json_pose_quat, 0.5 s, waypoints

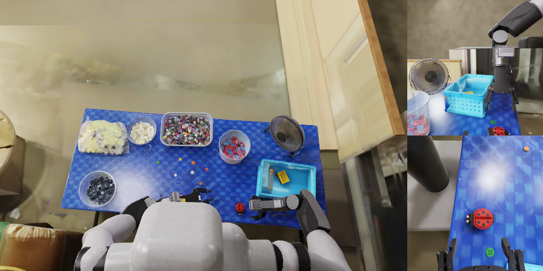R 182 -265 80, 0 55 -83, 100 0 0, 70. L 234 -64 148, 18 -98 -9, -98 -18 0, 31. Camera 58 -22 1419, 34 -2 -94, -2 -100 1
{"right": {"position": [0.182, -0.265, 0.080], "rotation": [0.206, -0.677, -0.677, -0.202], "gripper": 0.070}, "left": {"position": [0.234, -0.064, 0.148], "rotation": [0.432, 0.567, -0.474, 0.517], "gripper": 0.031}}

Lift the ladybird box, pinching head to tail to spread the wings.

{"right": {"position": [0.184, -0.220, 0.019], "rotation": [0.207, -0.676, -0.676, -0.207]}, "left": {"rotation": [0.432, 0.567, -0.475, 0.516]}}
